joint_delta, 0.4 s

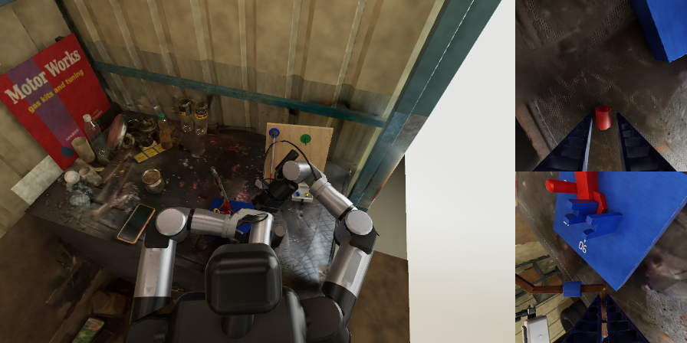R joints -89 -56 62 -71 -128 84 -69, 404 -56 99, -16 62 -77, 20 -74 -64, 7. L joints -111 25 -79 -100 97 87 -61, 277 -51 15, 11 13 -99, 77 -64 1, 29. Camera -115 -40 1040, 63 -4 -78, -6 -100 0

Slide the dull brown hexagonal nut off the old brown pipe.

R500500500500500500500493 L464567577469553529578506
